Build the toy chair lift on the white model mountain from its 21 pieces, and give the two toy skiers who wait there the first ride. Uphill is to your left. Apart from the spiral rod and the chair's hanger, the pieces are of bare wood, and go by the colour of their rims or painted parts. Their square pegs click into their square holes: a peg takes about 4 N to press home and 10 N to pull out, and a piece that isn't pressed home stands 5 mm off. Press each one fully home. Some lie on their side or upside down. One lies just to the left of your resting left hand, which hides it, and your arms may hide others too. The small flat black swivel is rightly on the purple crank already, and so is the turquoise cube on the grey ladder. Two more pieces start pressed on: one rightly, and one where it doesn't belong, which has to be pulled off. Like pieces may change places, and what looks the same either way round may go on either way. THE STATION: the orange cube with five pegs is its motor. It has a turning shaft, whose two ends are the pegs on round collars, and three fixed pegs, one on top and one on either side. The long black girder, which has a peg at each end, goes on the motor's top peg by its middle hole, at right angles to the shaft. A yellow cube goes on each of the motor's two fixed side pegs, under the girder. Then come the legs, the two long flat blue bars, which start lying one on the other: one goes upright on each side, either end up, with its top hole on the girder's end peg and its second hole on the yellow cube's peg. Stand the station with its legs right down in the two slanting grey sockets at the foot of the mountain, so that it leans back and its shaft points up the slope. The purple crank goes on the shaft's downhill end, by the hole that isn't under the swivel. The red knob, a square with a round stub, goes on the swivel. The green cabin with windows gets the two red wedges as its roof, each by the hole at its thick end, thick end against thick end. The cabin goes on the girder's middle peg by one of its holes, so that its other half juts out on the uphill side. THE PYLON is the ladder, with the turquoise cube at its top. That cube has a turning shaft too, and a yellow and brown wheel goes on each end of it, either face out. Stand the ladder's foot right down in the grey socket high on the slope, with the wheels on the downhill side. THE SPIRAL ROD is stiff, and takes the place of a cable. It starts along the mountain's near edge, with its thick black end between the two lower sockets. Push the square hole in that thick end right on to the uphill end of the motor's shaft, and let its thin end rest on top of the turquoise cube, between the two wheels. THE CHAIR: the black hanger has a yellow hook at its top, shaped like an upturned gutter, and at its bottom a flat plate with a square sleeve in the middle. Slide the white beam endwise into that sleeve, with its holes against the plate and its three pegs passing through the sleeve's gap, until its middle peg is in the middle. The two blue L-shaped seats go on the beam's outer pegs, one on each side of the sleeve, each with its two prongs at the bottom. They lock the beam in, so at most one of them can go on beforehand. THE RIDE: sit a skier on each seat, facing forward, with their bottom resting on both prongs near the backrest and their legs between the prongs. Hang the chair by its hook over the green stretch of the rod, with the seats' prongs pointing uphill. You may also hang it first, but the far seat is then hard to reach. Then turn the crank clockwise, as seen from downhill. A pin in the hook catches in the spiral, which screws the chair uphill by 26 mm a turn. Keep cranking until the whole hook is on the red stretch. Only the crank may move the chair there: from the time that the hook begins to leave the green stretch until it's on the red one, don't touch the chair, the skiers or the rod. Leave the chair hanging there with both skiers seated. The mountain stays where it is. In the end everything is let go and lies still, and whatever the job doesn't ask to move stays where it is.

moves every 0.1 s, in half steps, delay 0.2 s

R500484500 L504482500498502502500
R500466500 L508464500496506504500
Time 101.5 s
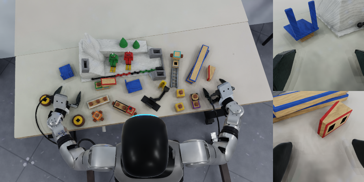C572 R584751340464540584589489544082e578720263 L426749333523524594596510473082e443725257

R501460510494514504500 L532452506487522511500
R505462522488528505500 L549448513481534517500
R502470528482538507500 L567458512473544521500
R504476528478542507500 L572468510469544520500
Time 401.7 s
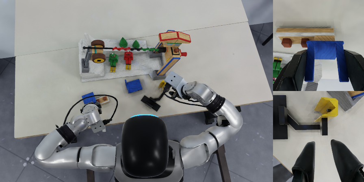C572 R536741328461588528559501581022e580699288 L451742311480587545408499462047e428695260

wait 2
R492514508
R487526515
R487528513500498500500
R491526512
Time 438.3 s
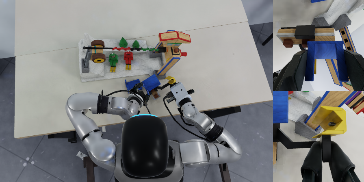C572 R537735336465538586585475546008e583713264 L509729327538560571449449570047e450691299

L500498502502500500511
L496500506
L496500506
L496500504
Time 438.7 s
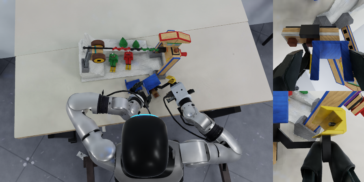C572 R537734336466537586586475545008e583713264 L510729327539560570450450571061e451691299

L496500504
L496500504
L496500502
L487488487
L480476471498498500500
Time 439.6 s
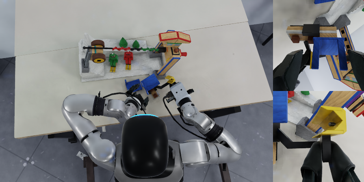C572 R536734336464536586586476546008e583713265 L504725321537563568446455571061e446688296

R504504500 L467516486454466469500
R504502500 L468516492452464469500
L472514495452462467500e472510464
L474514499452460467500e478510469
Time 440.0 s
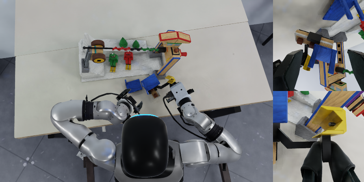C572 R536734336465537586586476546008e583713265 L498727317537572559431479569061e439687290

L478510501454460467500
L480504505456460468500
L480506505454460467500
L482506505454458467500
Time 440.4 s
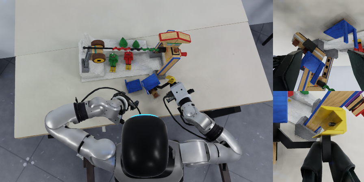C572 R536734336465537586586475545008e583713265 L494730316539580546416511553061e435688284

L482506507454456469500
L484506507454456467500
L483506509452456467500
L483506509452456467500
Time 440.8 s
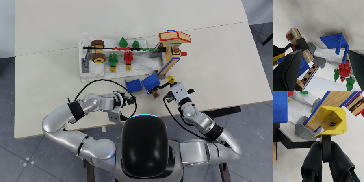C572 R537734336465537586586475545008e583713265 L491731317544583533411537525061e433688282

L485504513454454469500
Re506490504 L485504513454454469500
Re506490504 L485504515454454469500
L485504515454454467500e498518498
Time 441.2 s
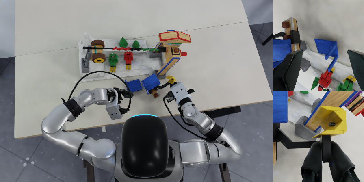C572 R537734336465537586586475545008e583713265 L489733319553582522418556486061e433689281

R494500500 L487502517454454467500e500520498
L491496522458454468500
L491492526460454468500
L489498523458454468500
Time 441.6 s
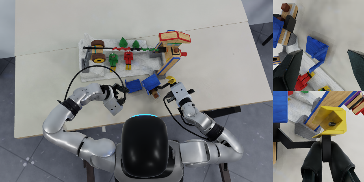C572 R537734336465537586586475545008e583712265 L487735321560579515434559453061e433691280

L487502521456452468500
L487504521456452470500
L487504521456452470500
L489504521456454468500
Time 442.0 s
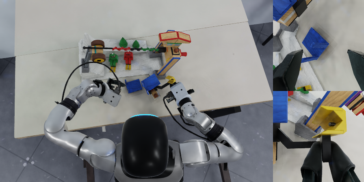C572 R536734336465537586586476545008e583712265 L485736325570570514465551422061e433694281

L487506519456454468500
L487506519458452468500
L489506519458452468500
L491508520458452468500
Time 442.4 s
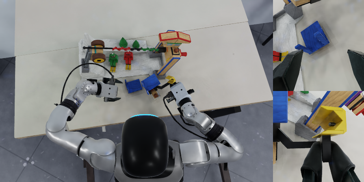C572 R536734336465537586586475545008e583712265 L483738327576563516491534406061e434696281

L493508518460454468500
L493508516460454468500e501522490
L495500512475470477500e500518492
Re504492504 L497490514491484487500
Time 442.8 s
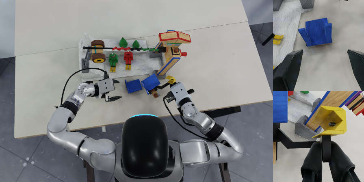C572 R536734336465537586586475545008e584712265 L482742329581554522521508403061e434698280

Re504492504 L497482514502496496500
L498488508
L500488508
L500488506
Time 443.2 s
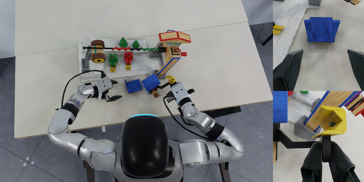C572 R537734336465537586586475545008e584711266 L481743330582552525531498405061e434701279

L498490506
L498494502
L498496502
hold
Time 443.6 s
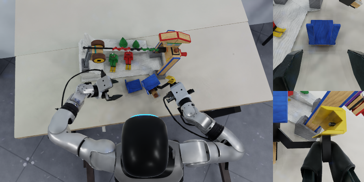C572 R536734336465537586586475545008e584711266 L482742331582551526531498405061e434701279

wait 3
L514510505
L526520509
L524520509
L518522505
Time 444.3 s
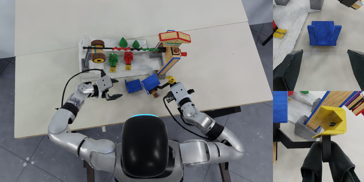C572 R536734336465537586586475545008e584711266 L483741331583550526531498405061e434701280

L516520505
L520520505
L518518503
L510514501
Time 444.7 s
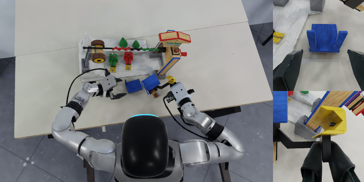C572 R536734336465537586586475545008e584711266 L486744333583549527532498405061e436703282

L510514501
L512514501
L516514501
L512514501
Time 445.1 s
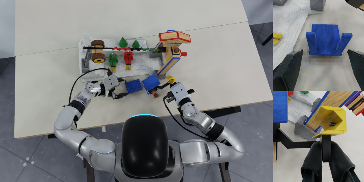C572 R536734336465537586586475545008e584711266 L488746334583549527532498405061e437705283

L508510500
L504508498
L504506498
L504506496
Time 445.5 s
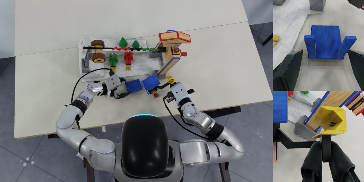C572 R536734336465537586586475545008e584711266 L490747335583550527532498405061e438706284

L504506496500504502472
L502506496500504502472
L502504498500502502483
L502502498500502500487
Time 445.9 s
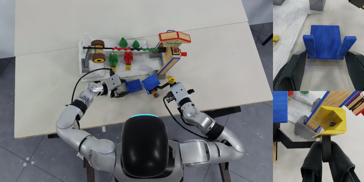C572 R536734336465537586586475545008e584711266 L490747335582550527532499405049e439706284

L502502496500500500487
L500502496500500500487
hold
hold
hold
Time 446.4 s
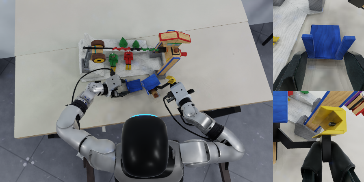C572 R536734336465537586586475545008e584711266 L490747335582550527531499405047e439706284

hold
L500484500
L500468500
R507478488504500500493 L486450495510500495490
R513456475506498500493 L476436493523500485490
R511422483514500503493 L467430486541498476490
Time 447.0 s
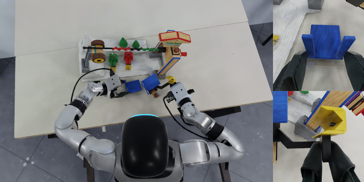C572 R537734336465537586586475545008e584710265 L489745333581552526531499405047e437704283

R500398498522502505493 L467426482554496469490
R485386523528506505493 L473416481564492467490
R476388537526508501493 L481406483568490468490
R466388540526508499493 L493400480570486472490
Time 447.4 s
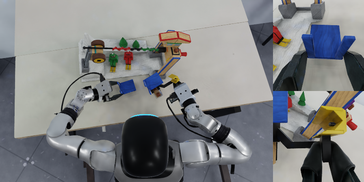C572 R538721334465529589586472543008e587705265 L482738329585536537534514407047e432701275

R464398532522508495493 L501400476568484472490
R455404520521506491493e465464600 L514402471563482477490
R451408513521504487493 L524406467557484479490
R442466507513500487493 L536416464553484485490e493492476
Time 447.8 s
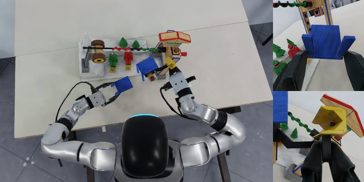C572 R530697341467509594587464534008e583703281 L480724326584506554548540422047e430700268

R432522506507496488493 L544422464549486489490e497500480
R440560507501496490493 L535450490534490494490
R451554511504498492493 L523474513524494497490
R461548510504500494493 L509496519510496497490
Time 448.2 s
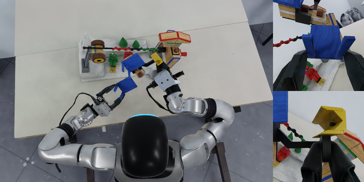C572 R517691341463503593584457534008e574701294 L485712320578484561558555440047e429699264

R462546508504498496493 L499502510
R468538508504498496493 L498500504
R470534506502496496493
R484518505
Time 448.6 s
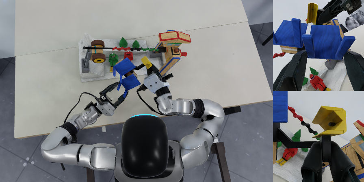C572 R509701342461503592581455536008e568707296 L488710322576478561560558446047e429702264

R494506504
hold
hold
hold
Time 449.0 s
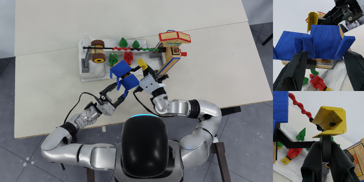C572 R507704342460504592581454537008e567709296 L488710322576478561560559446047e429702265

hold
hold
hold
hold
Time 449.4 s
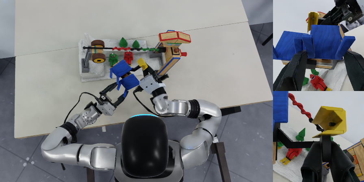C572 R507704343460503592581453536008e566709296 L488710322576478561560559446047e429702265

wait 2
L496508502498500498490
L490514505496500496490
L492514504
L496508502
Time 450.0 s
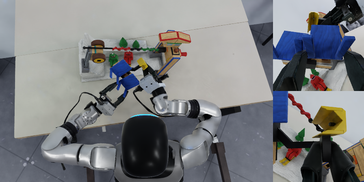C572 R507703343461503592581453536008e566709296 L487710322576477561561558446047e430702265

hold
hold
hold
hold
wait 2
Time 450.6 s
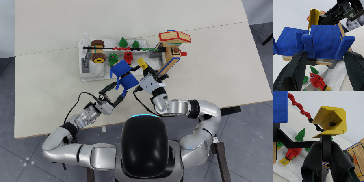C572 R507703343461503592581453536008e566709296 L487711323576477561561557445047e430703265

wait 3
L498502502
L498504506502498500490
L498506508
L500506508
L500506506
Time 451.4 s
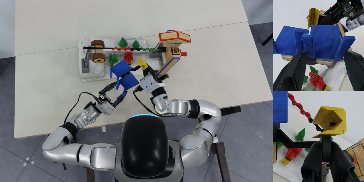C572 R507703343461503592581453536008e566709296 L486712323575477562562557445047e430704265

L502508506
L506508506
L508508504
L512510505
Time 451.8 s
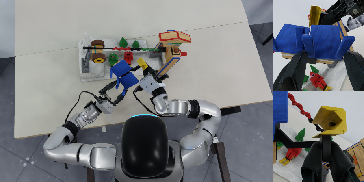C572 R507703343461503592581453536008e566709296 L487712324575477562563556446047e431705265

L512510505
L512510505
L512510503
R496500498 L512510503
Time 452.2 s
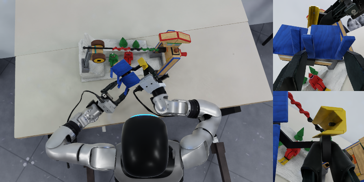C572 R508704343462503592581452535008e566709296 L488713325575476562563556446047e431707266

R494498496 L510508501
R494500498 L508504500
R494500498 L506504498
R496500498 L506504498
